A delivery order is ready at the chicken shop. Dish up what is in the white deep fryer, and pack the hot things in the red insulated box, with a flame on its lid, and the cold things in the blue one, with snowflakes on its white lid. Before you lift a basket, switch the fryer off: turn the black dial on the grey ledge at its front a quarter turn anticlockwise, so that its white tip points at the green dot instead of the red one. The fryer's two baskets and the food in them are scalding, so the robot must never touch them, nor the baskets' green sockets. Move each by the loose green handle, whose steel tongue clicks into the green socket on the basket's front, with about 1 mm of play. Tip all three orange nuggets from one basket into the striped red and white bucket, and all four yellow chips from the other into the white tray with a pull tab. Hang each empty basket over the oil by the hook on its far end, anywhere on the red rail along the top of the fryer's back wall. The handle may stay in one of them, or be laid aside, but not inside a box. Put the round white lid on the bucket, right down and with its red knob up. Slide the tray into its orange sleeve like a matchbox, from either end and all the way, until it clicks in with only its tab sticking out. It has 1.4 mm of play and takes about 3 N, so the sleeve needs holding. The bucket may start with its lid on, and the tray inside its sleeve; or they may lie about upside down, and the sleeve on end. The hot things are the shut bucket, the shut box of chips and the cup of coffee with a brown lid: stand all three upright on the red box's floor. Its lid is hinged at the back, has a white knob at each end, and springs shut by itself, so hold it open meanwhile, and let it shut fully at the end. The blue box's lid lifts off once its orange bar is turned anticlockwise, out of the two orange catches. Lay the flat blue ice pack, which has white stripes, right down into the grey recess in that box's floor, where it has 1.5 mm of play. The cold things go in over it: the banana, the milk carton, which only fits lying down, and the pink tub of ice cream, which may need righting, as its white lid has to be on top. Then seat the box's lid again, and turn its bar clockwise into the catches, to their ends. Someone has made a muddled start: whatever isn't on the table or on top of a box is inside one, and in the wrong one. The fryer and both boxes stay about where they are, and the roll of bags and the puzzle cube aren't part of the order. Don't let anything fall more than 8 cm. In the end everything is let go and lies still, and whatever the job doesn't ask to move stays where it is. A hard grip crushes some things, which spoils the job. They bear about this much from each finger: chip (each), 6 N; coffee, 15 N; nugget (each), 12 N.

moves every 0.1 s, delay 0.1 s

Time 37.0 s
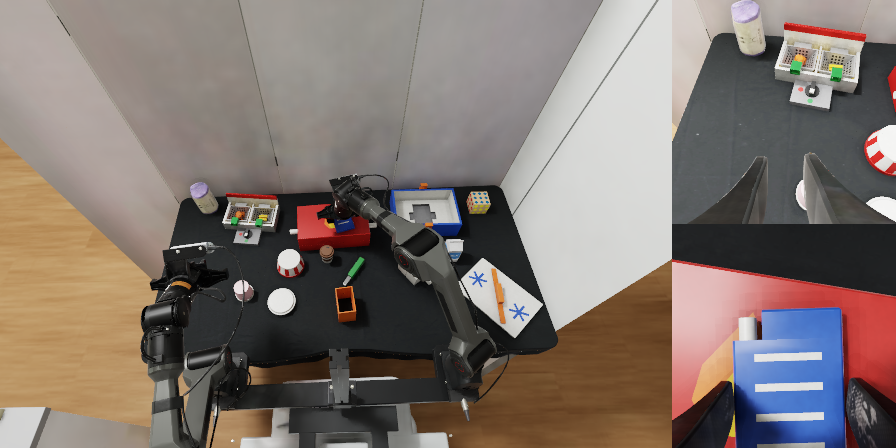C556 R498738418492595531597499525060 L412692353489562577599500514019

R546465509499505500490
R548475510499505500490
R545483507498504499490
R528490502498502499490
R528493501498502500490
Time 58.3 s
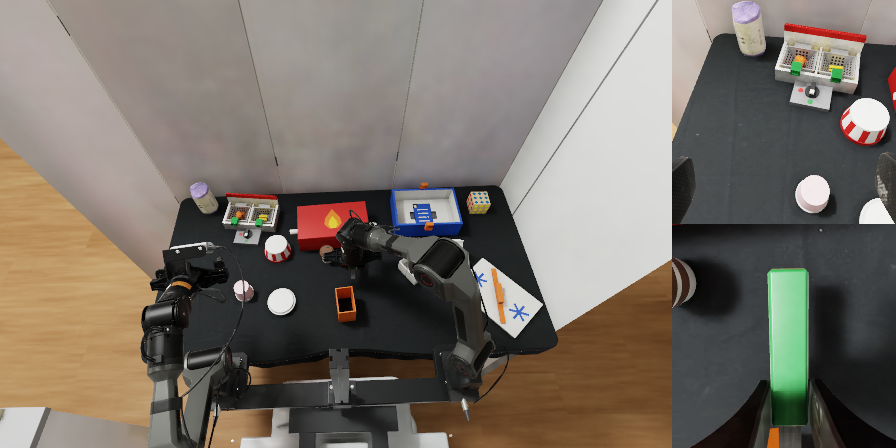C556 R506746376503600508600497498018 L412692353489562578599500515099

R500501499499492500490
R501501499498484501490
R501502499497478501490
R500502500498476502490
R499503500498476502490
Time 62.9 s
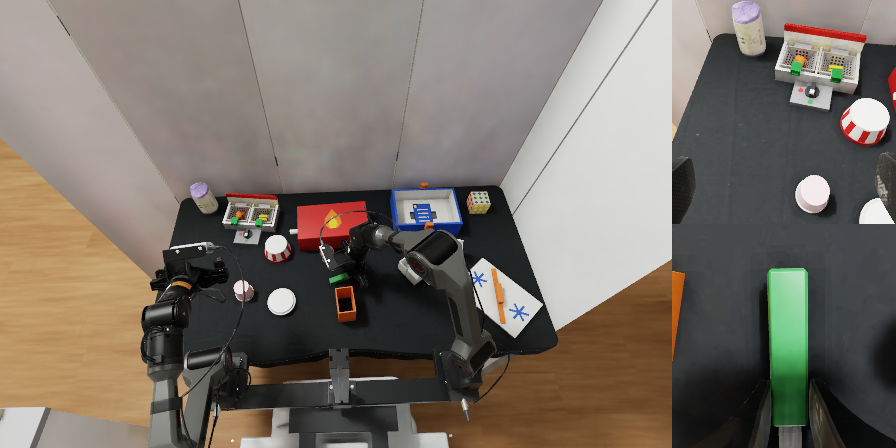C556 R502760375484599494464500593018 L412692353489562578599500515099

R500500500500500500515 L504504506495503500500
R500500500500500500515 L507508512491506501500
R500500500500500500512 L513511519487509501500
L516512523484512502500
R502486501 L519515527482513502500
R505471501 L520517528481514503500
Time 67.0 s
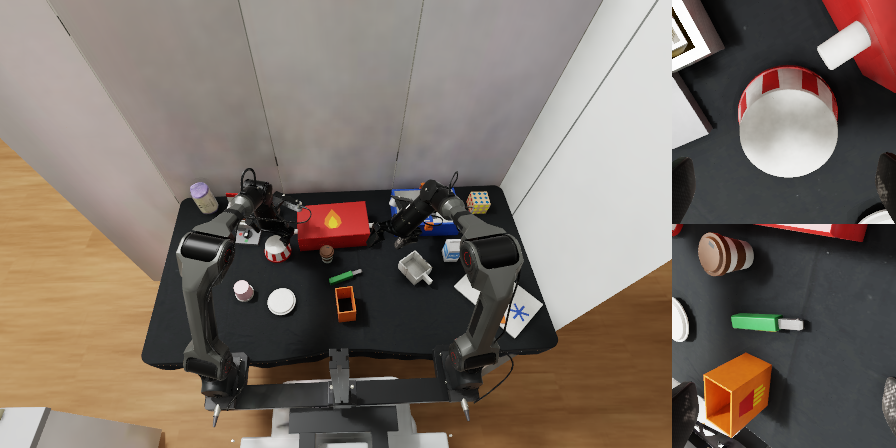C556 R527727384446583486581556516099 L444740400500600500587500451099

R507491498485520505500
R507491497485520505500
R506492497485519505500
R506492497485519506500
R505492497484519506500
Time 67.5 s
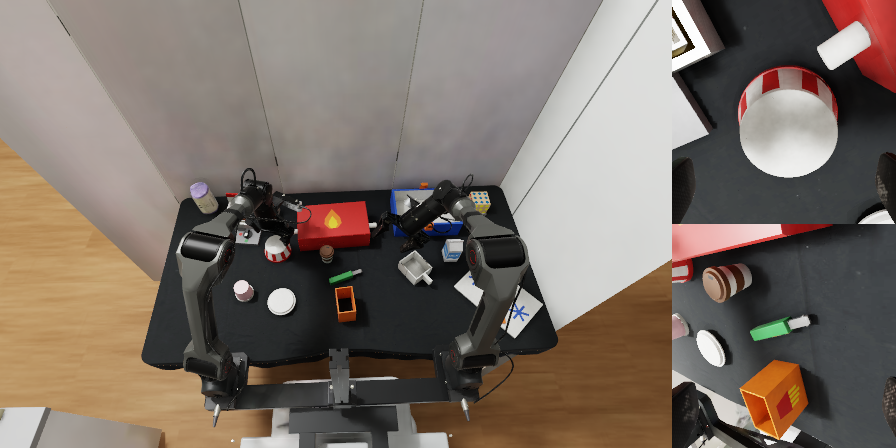C556 R530726385438578488578560484099 L444740400500600501587500451099

R504493497484519506500
R503493497483519506500
R502494497483518506500
R500496496483518507500
R498497496482517507500
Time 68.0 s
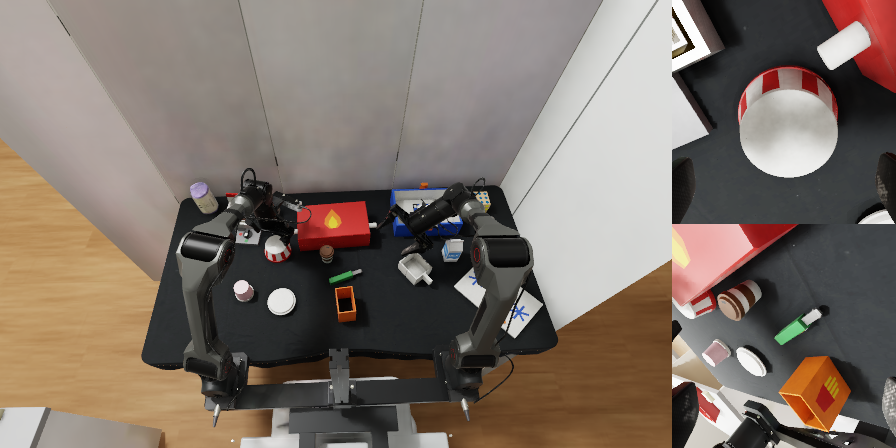C556 R532724386429570491563557448099 L444740400500600501587500451099

R495500496484514507500
R493502496485512506500
R493503496488509505500
R496502496492505503500
R498501497496502502500
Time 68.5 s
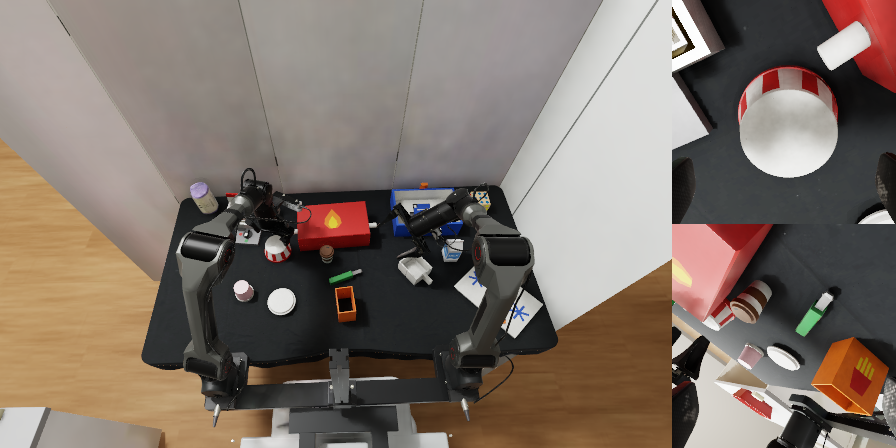C556 R531725385424564492550550429099 L444740400500600501587500451099

R499501498
R499501498
R500500498
R500500498
R500500498
R499500498
R499499498
R499499498
hold
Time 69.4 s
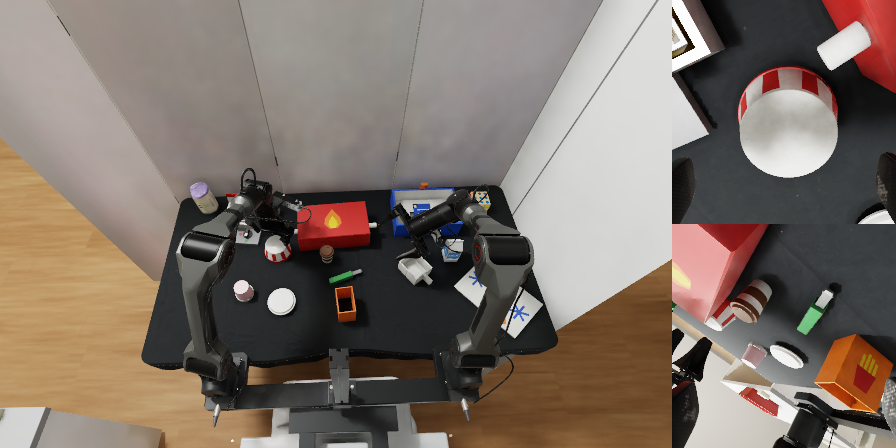C556 R530725385423564492549549428099 L444740400500600501587500451099

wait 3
L501514500
L503527501500501501500
L503539500
L502547499
L500543498
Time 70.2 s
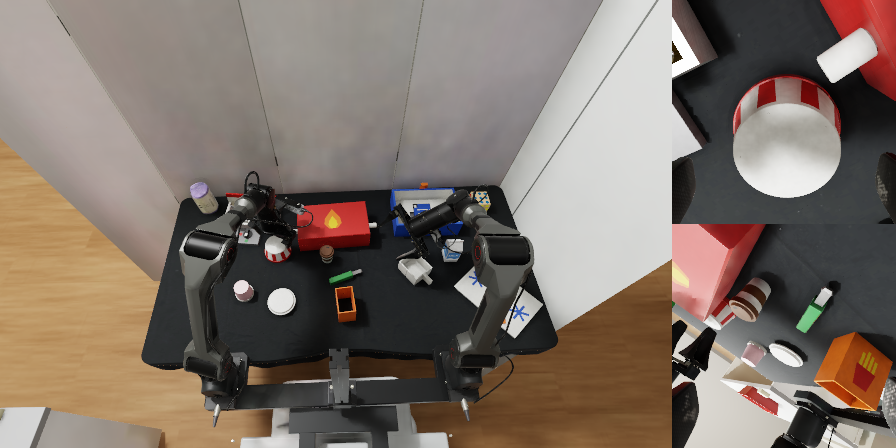C556 R530725385423563491549549428099 L445746400500600501587501450099

L499536498
L499524499
L499515498
L499510498
L499509497
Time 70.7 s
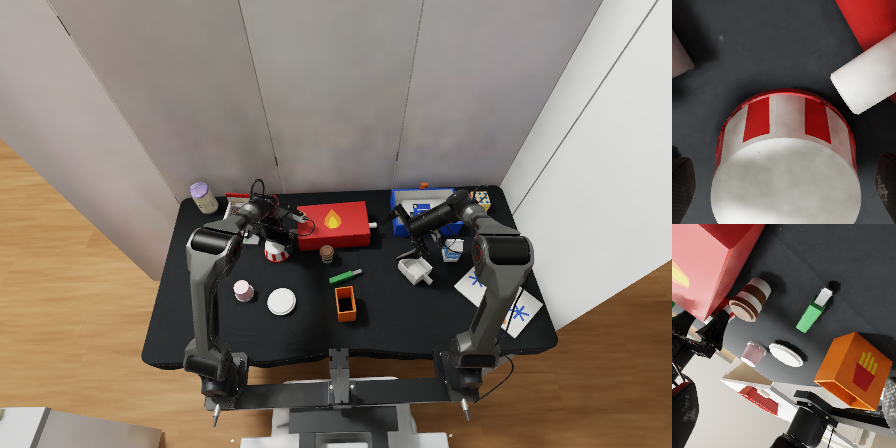C556 R530725385423563491549549428099 L445754401500600501586501450099

L499508497
L499508497
L499507497
L499505498
L499503499500499500460
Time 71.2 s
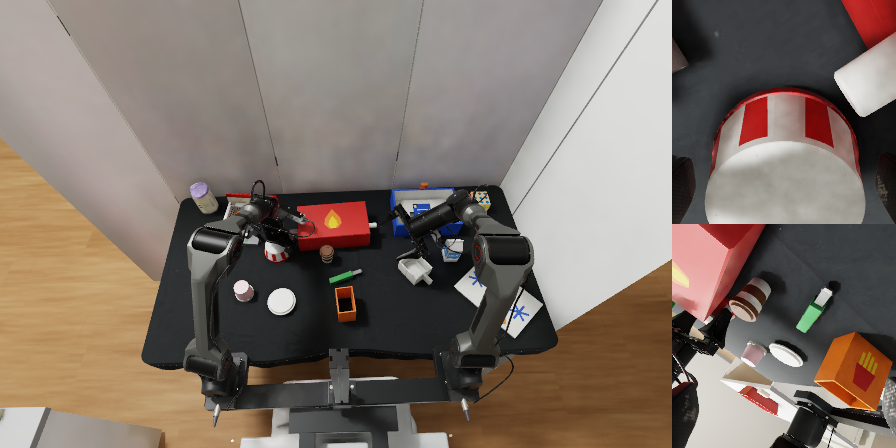C556 R530725385423563491549549428099 L445756400499600500586501450099

L500501499500499500460
L500500500500500500460
L500500500500500500460
L500500500500500500460
L500500500500500500460
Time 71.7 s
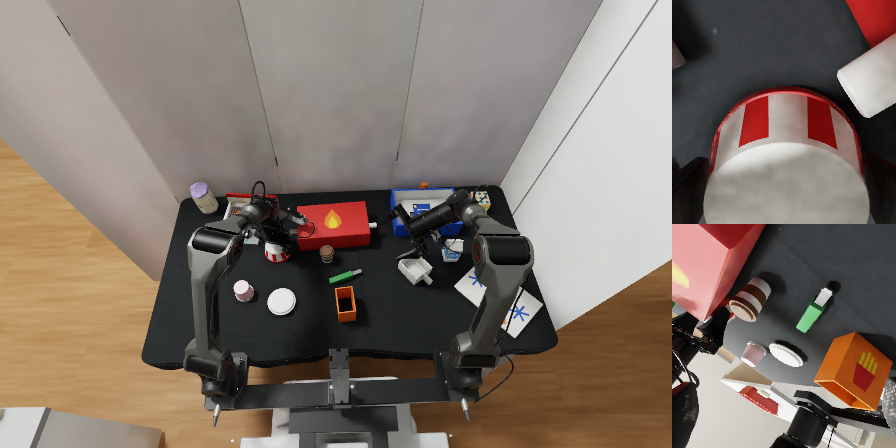C556 R530725385423563491549549428099 L445757400499600500587501450081

L500486499
L500473498
L500460490501499499490
L500450485503497498490
L506452482505496496490
L510460481506495494490
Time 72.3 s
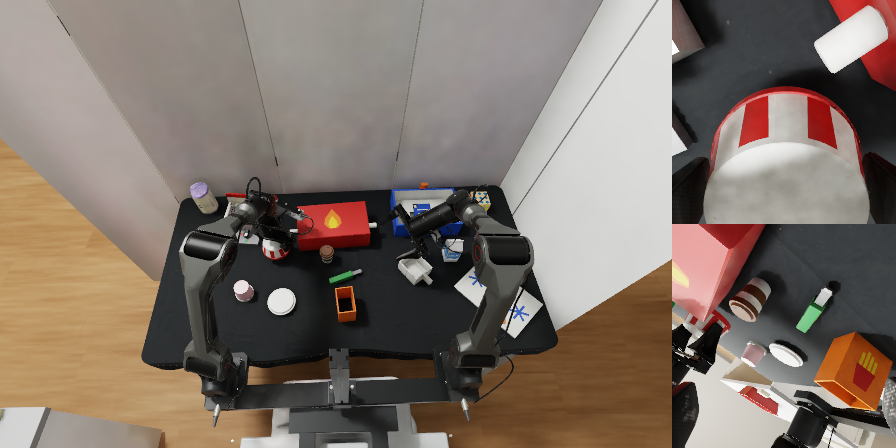C556 R530725385423563491549549428099 L445744397500600504588502452081

L516469483507495492490
L520473486508495491490
L525477491510495490490
L529480494512494489490
L532483496513494488490
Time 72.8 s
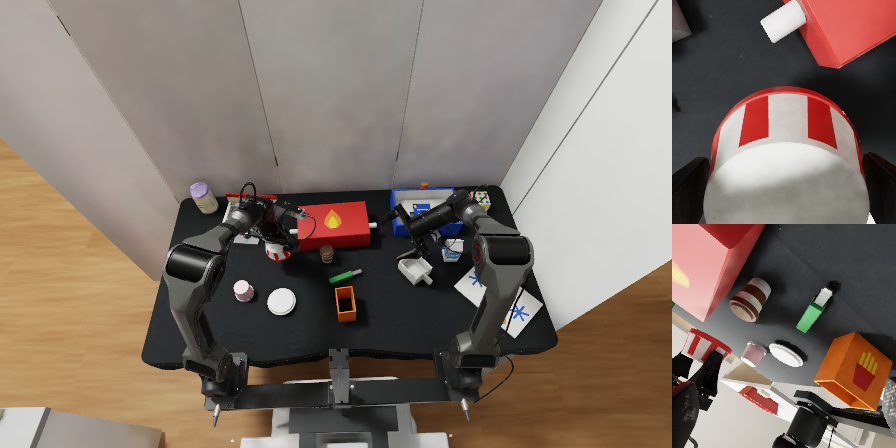C556 R530725385423563491549549428099 L452736390508599514590499457081

L534484497514494487490
L540485499515494484490
L545486499516493482490
L535487501512494486490
L535488501512495485490
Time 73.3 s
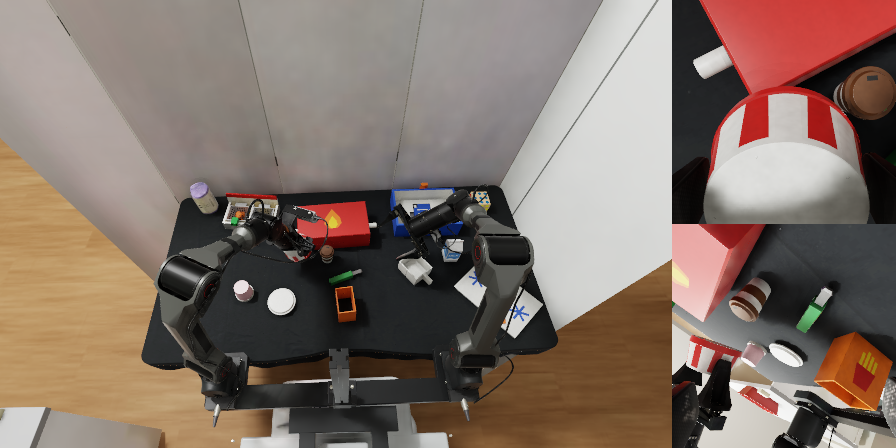C556 R530725385423563491549549428099 L467734388522592533592491462081

L539488501514495483490
L532488502512496486490
L535487502512497484490
L539487501514497482490
L531488502512498485490
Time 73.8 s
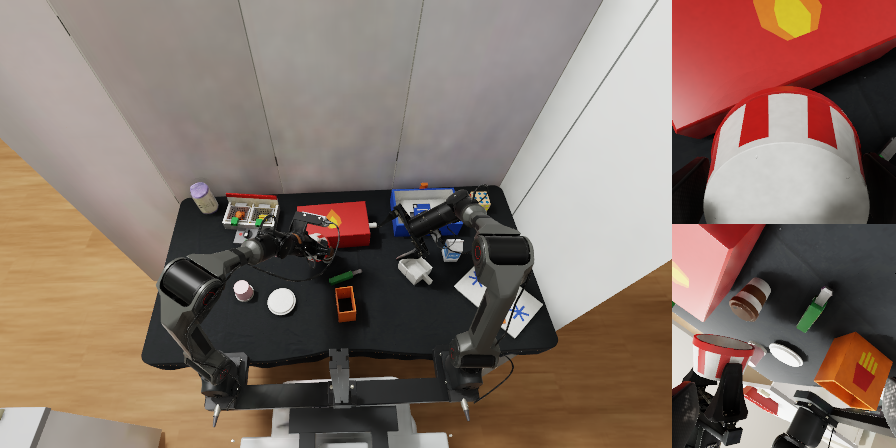C556 R530725385423563491549549428099 L479733387534583545591482463081

L534489501512498484490
L538491500512499482490
L530493500509499485490
L532493498510501484490
L536493497512502483490
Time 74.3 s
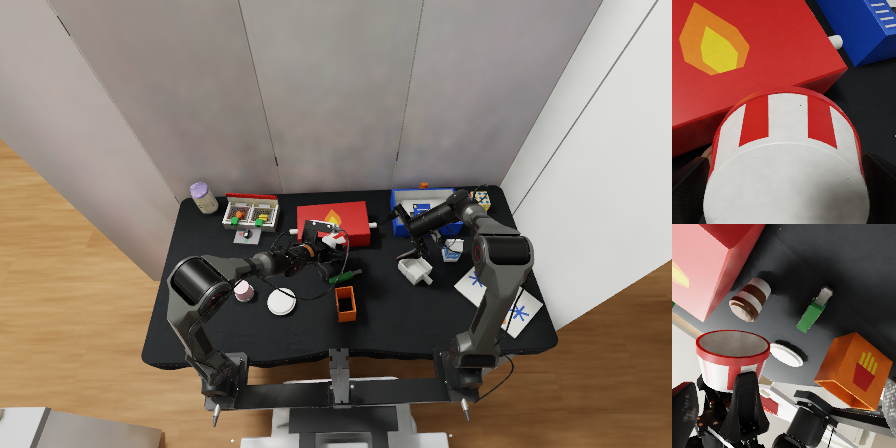C556 R530725385423563491549549428099 L492732386548567557587470461081

L541493495514504480490
L541492494514504479490
L529491497510503484490
L525490497509503485490
L522491497509503487490
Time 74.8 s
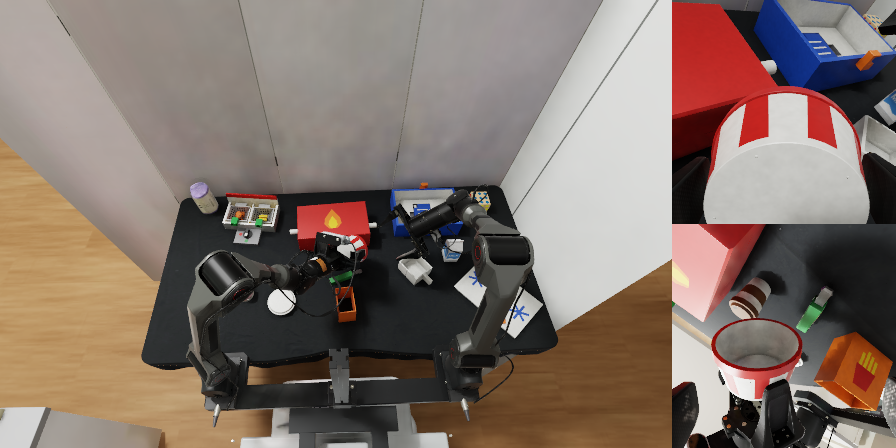C556 R530725385423563491549549428099 L507733384564544563577458451081

L521492496508503487490
L518492496507503489490
L515492497507502490490
L513492497506502492490
L512491498506502492490
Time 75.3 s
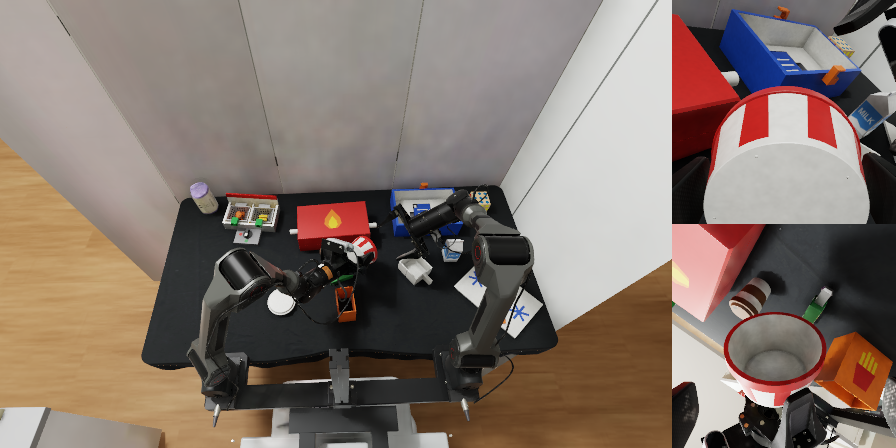C556 R530725385423563491549549428099 L513733382571532563570453446081

L511491499505501492490
L511490499505502492490
L511489500505502492490
L509489501505501494490
L507488502504500495490
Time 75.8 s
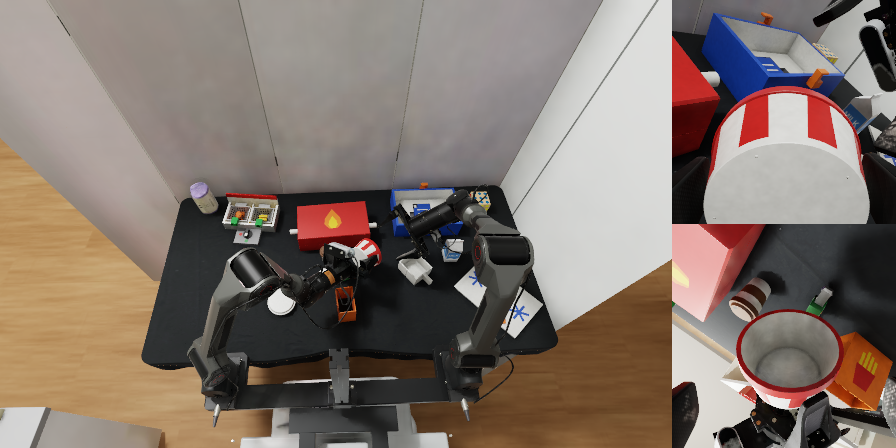C556 R530725385423563491549549428099 L516734381574525562565451442081

L505489503503500497490
L504489504503500497490
L504489504503500497490
L503490504503499497490
L502491504502499497490
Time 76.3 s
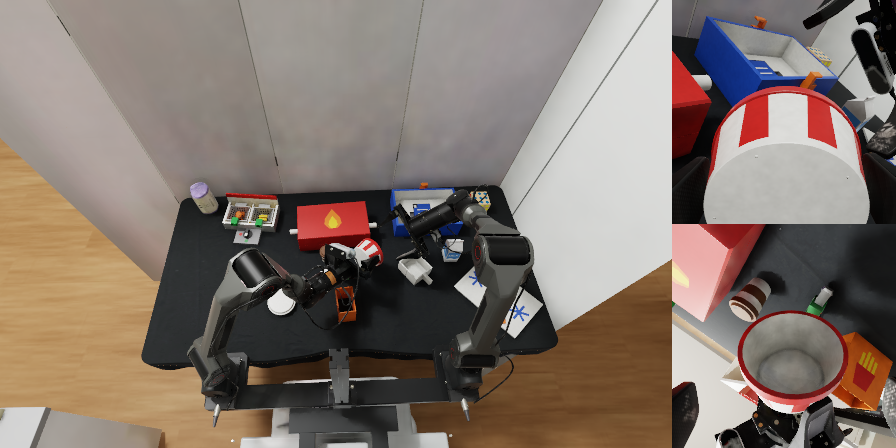C556 R530725385423563491549549428099 L517733381575523562564451441081

L501494502
L501497501
hold
hold
hold
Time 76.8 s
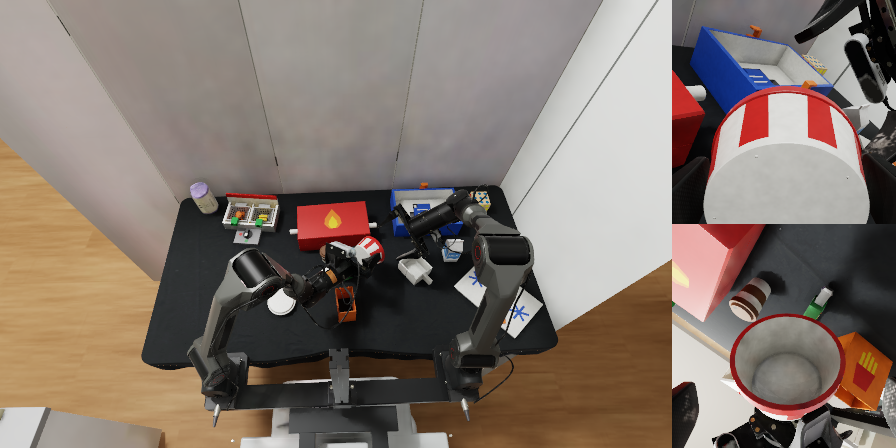C556 R530725385423563491549549428099 L518731381575521563563450441081

hold
R493505499
R486509498
R482514499
R481516500
R486514501
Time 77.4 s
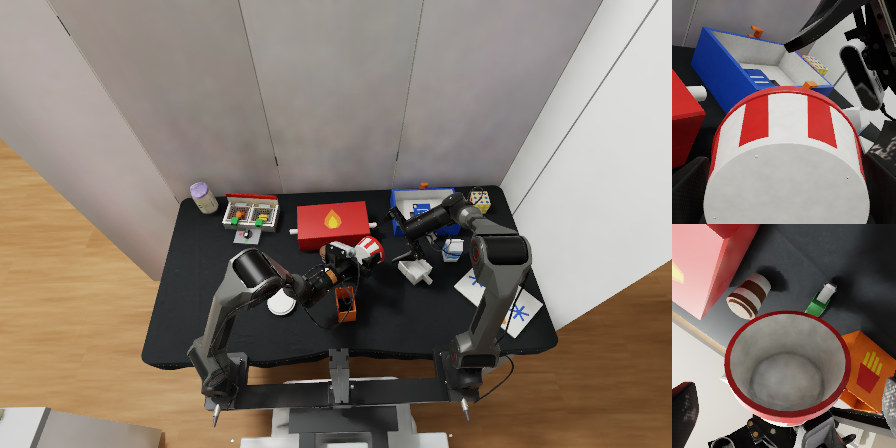C556 R527727383423563491549550428099 L518731381575521563563450441081

R489513502
R490513502
R490513501
R491512501
R494510501
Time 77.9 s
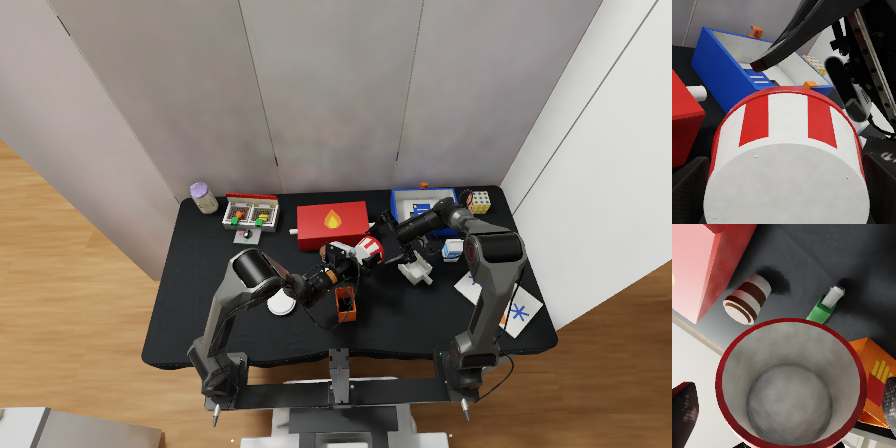C556 R521730383423563491549550428100 L518731381575521563563450441081

R495509502
R494510501
R493511501
R494510501
R496508501
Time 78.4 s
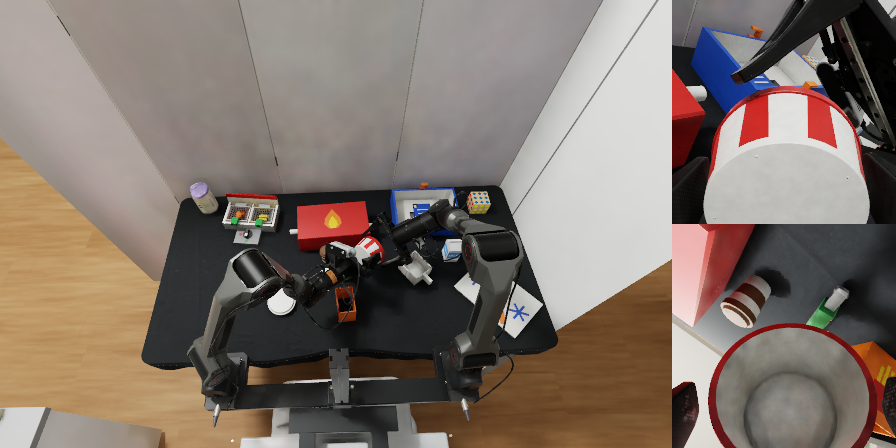C556 R519732383423563491549550428099 L518731381575521563563450441081

R498507501
R499506501
R499506501
R499506501
R499506501
R500504501500500500460
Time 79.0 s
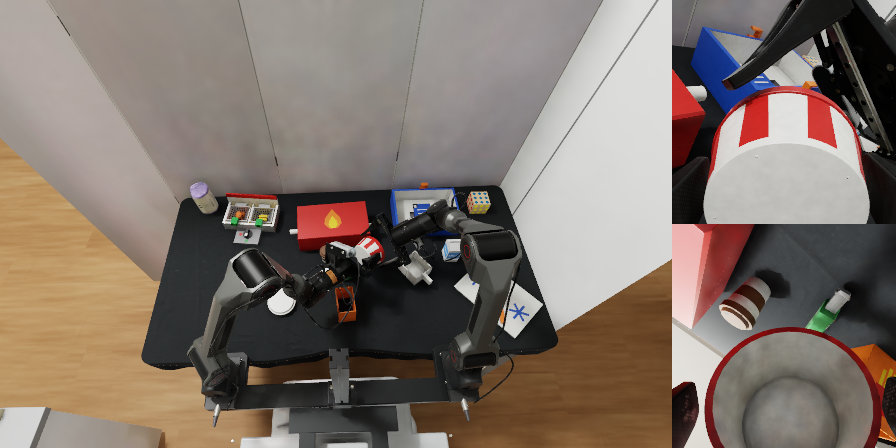C556 R519733383423563492549550428099 L518731381575521563563450441081

R500502501500500500460
R500501500500500500460
R500501500500500500460
R500501500500500500460
hold
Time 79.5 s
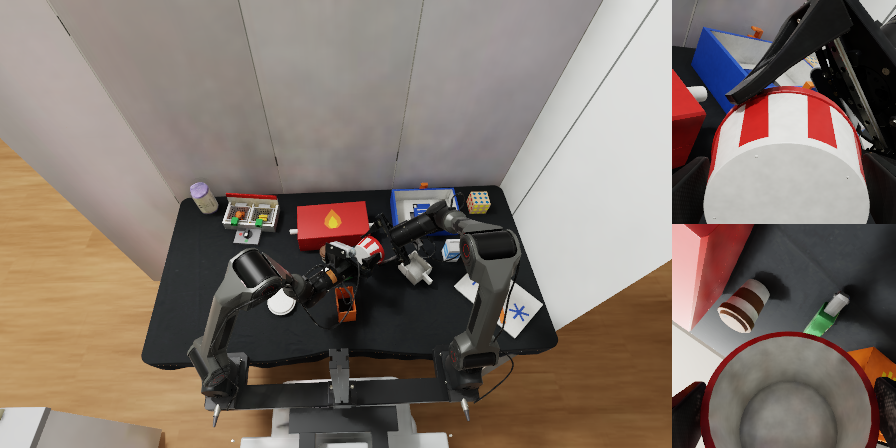C556 R519734383423563492549550428088 L518731381575521563564451441081

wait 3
L500500500500501500519
L500500500500501500519
L500500500500500500515
R500498500
R500497500
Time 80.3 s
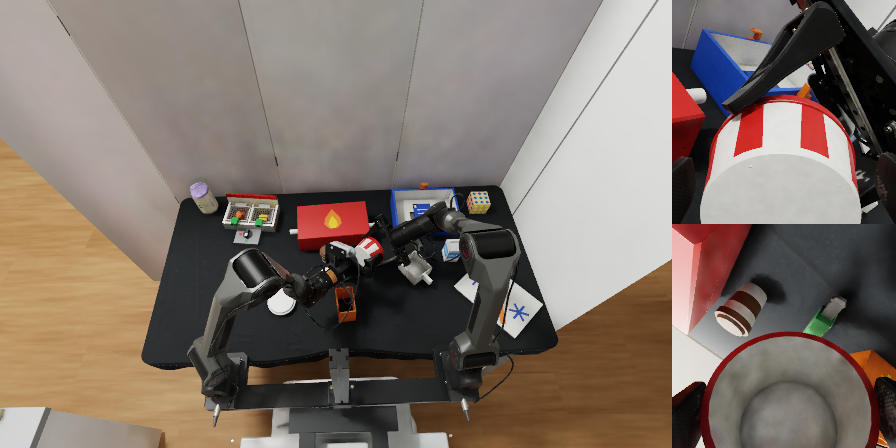C556 R519735383423563491549549428088 L518731381575520563563450441098

R500497500
R500497500
R500497500
R500497500
R500498500 L488499491
R500498500 L477496482
R500498500 L469496474501501502500
R500498500 L468496470502502503500
L477497477502502503500
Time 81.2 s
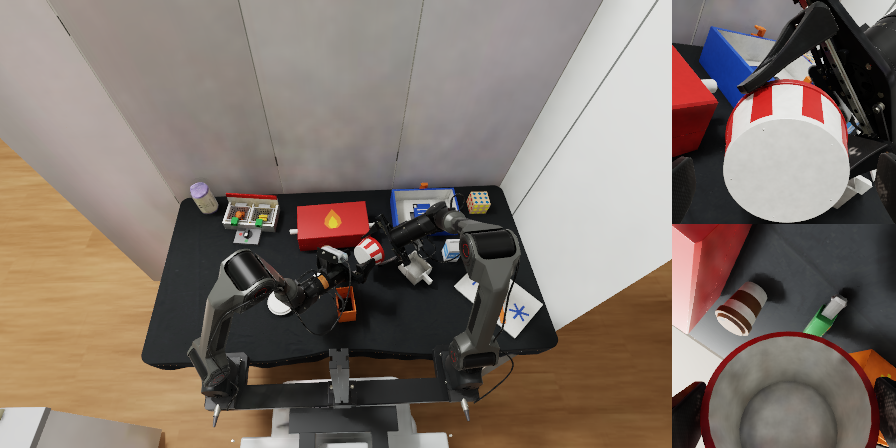C556 R519735383423563491549549428088 L511730376575521563564451441098

R500500501503500498490 L480500474504505507500
R501501502506499495490 L481504468506508512500
R502502502506499494490 L483505469506508512500
R503505502510497490490 L485508469505510515500
R504507502514496487490 L486510469504511518500
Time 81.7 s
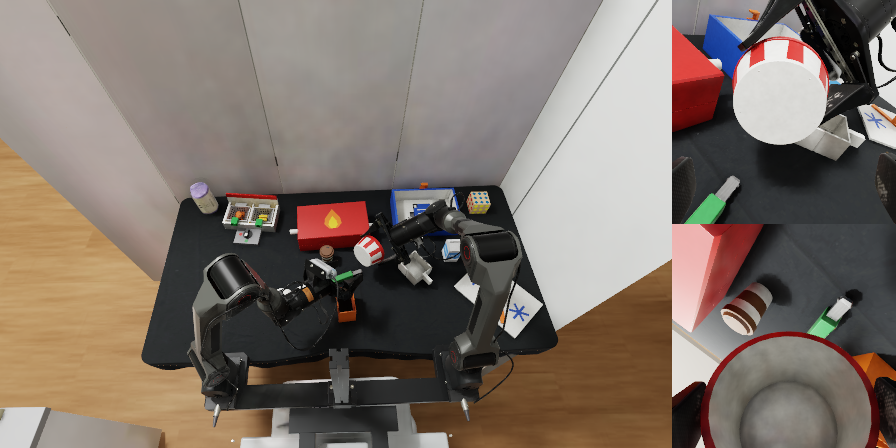C556 R519733384425566494551552431088 L502730365576527559565461434098

R505508503517495484490 L486514468503512522500
R506508504518494483490 L487517467502512524500
R507508505519494483490 L487518469500513525500
R507508505519494483490 L486518471500513525500
R508508506520494483490 L485518474499513525500
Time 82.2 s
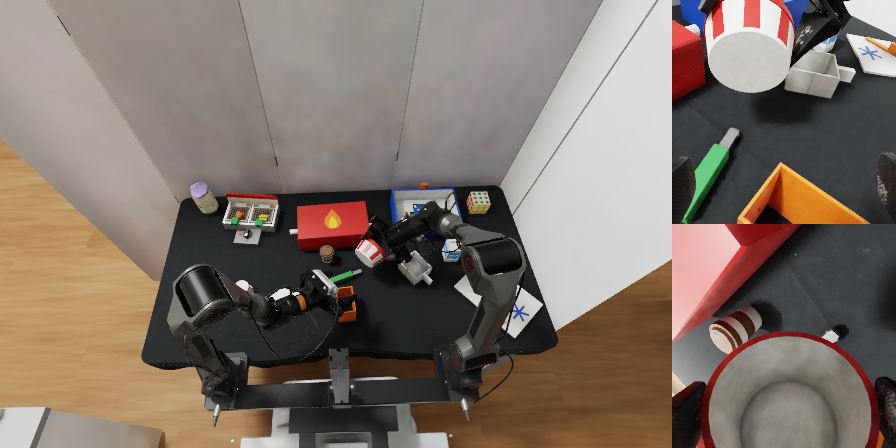C556 R520734384439579505566555448088 L498732354575545548561481423098

R508507507520494483490 L485517475499513525500
R508506508520493483490 L485515479499512525500
R508505509521493483490 L485512482500512525500
R508504509521493484490 L485510487500511525500
R508503510521493485490 L484509489499511525500
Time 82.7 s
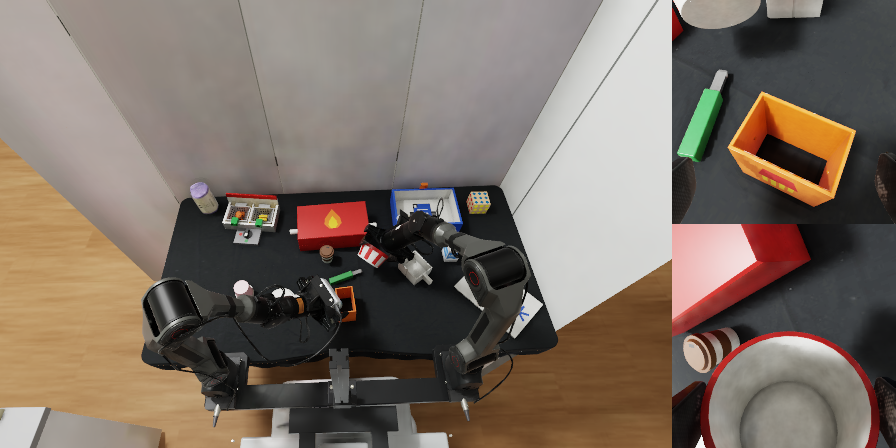C556 R522737385456587522583549472088 L492737345562570535550499414098

R508502510521492486490 L483508493499510526500
R507501511522491487490 L482507496499510526500
R507501511522490487490 L480507500499509526500
R506500511522490488490 L480506500498509525500
R505499511522489489490 L478505502497507525500
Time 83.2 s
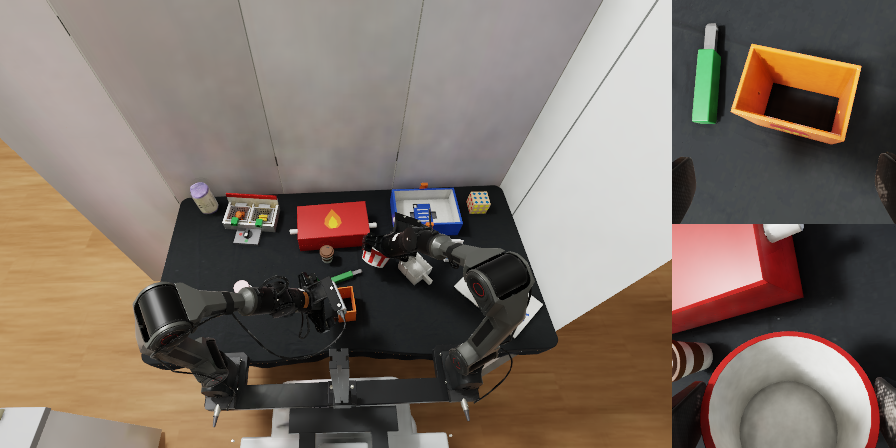C556 R525738386466586538592539493088 L487738345542586528537512408098

R503498511523487490490 L477506504496507526500
R502497510523486492490 L475507506496507527500
R500497510522485493490 L474507507495508528500
R499496509522483493490 L473507507495507528500
R498496509522482494490 L472507507494507528500
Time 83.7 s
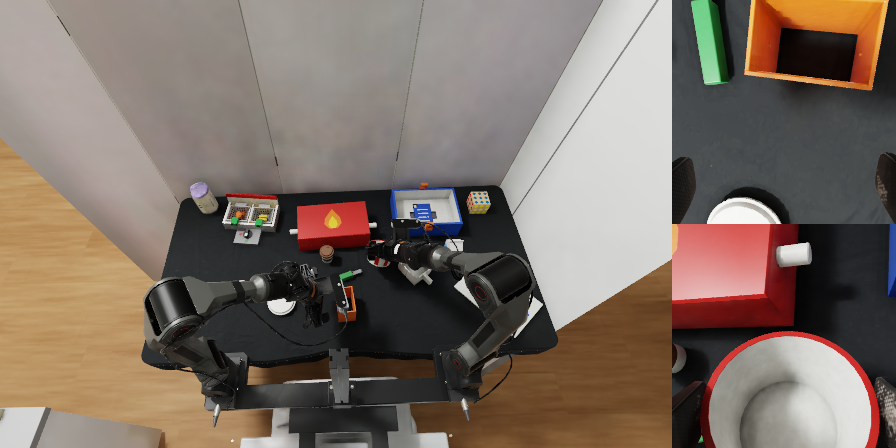C556 R527740388468578553595526518088 L481737347516597521523517404098

R498497508521481495490 L472506507493506528500
R498499507520481497490 L471506507493506527500
R498501505518480498490 L470505507492506527500
R497502504518479499490 L469506507491506528500
R496504503517479500490 L468508507490505528500
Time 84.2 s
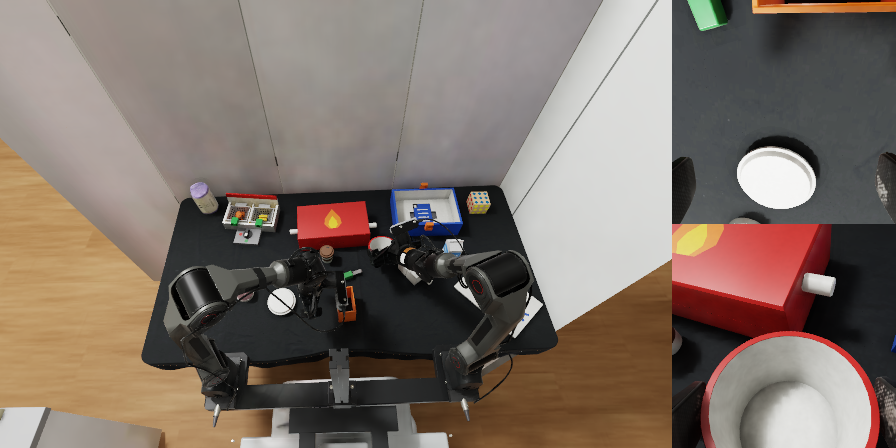C556 R528740390458566562588512546088 L473738351485598513510514401098

R495506501517478500490 L467509507490504527500
R494510501515481501490 L466513506491503525500
R494511500513484502490 L468514504492503521500
R494510500510488502490 L472514503493502517500
R494509500507492503490 L481508501495501512500
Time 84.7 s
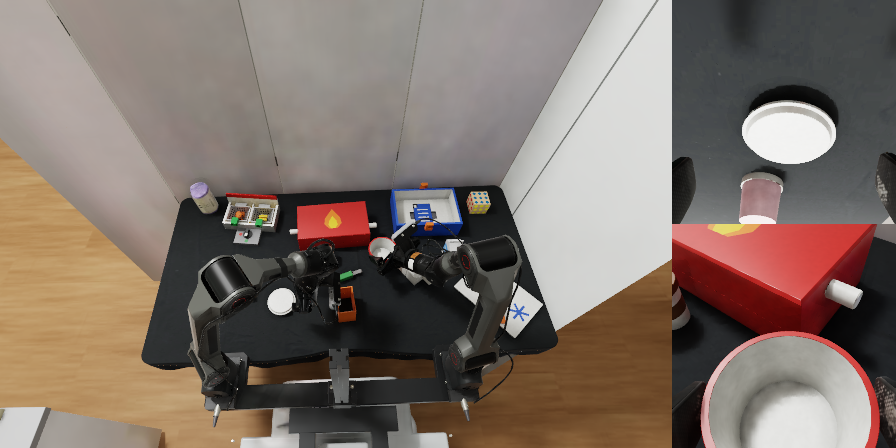C556 R528746391443555561574501568088 L462743354457590503501504400098

R494509499505494503490 L487503499497500508500
R495508499504496503490 L491501498498500506500
R496506500503497502490 L492500498498500505500
R496504500503498502490 L492500498498500505500
R497504501503499502490 L492500497498500505500
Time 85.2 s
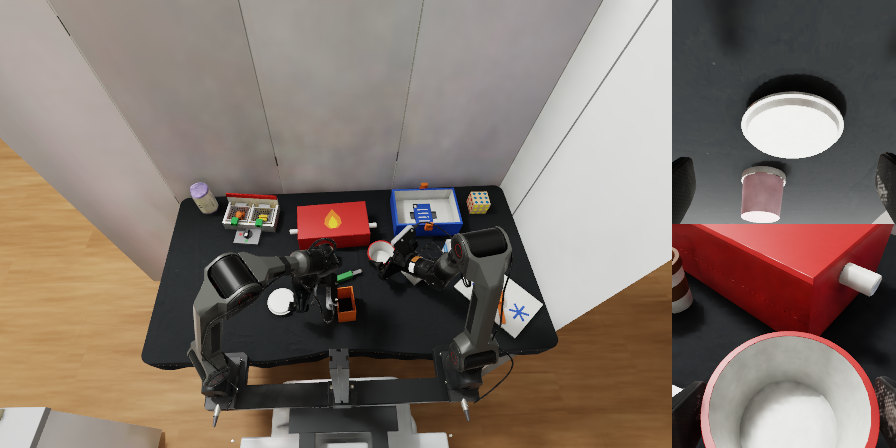C556 R527751390441554559570500571088 L460744355454589502501503400098

R497504502503499503490 L493500498498500504500
R497504501503499503490 L496500499
R498504501 L498500499
R499504500
R499503500
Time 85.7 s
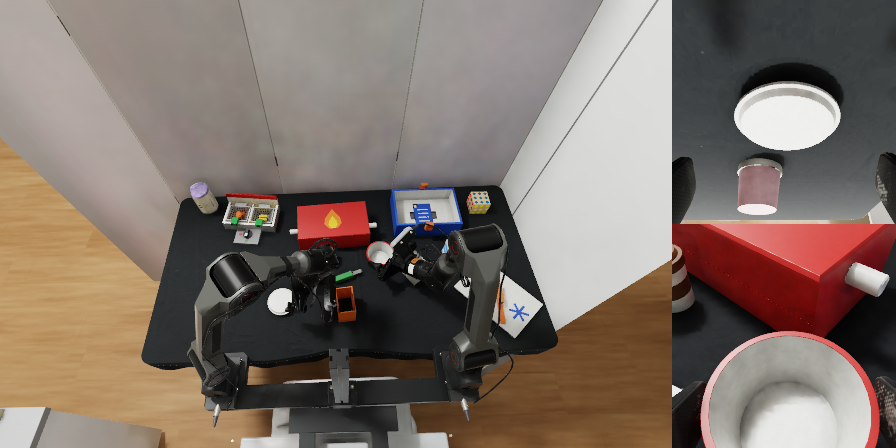C556 R527751391439551560570499572088 L459744354451587500501501400098

R499503499
R500503499
R500503500
R500503499
R500503499
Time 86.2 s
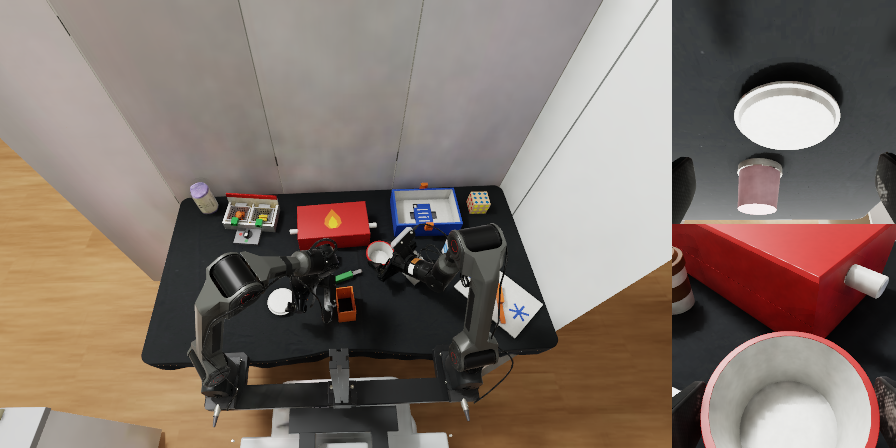C556 R526751391438550561570499572088 L459744354451587500501501400098

R500503499
R500503499
R500503499
R500503499
R500503499499500499514 L491512500
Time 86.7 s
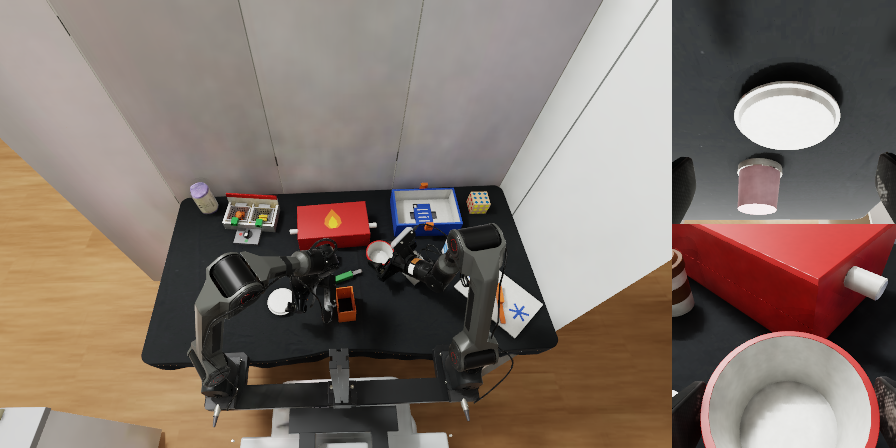C556 R526751391438550561570499572088 L459744354451587500501501400098

R500502498499500499513 L482523499500500499500
R500503498498500499511 L478534499
R499497500 L478538500
R508487493 L484534501
R516480484 L488528501
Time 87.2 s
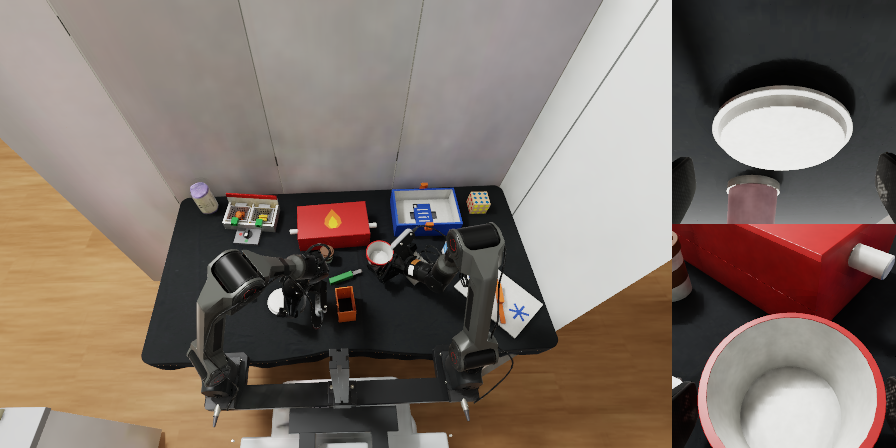C556 R527754390439553559570500572099 L451754354450587499500499400098

R523475478501502500500 L494518501
R524474475500502499500 L498510500
R520477484496508497500 L500505500
R517480493493513495500 L500503499
R512484502490518494500 L499503499
